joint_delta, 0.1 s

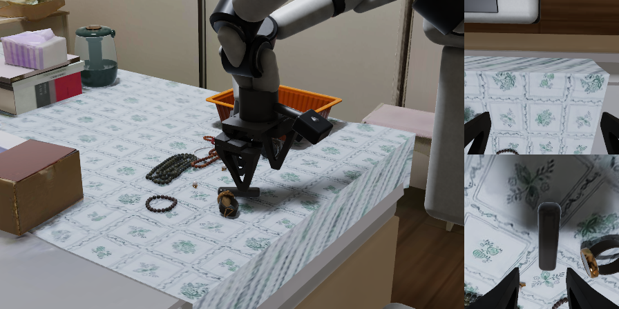R joints -60 12 -77 -80 -68 -52 -48, 399 59 64, 13 5 -99, -57 82 -3, 37. L joints -36 113 -49 -147 -53 -48 -39, 213 271 176, -2 -1 -100, -4 100 -1, 89. Camera -327 1080 616, 54 -74 -39, -81 -59 0

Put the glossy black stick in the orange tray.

R506486502518487488510501 L500500500500500500500499
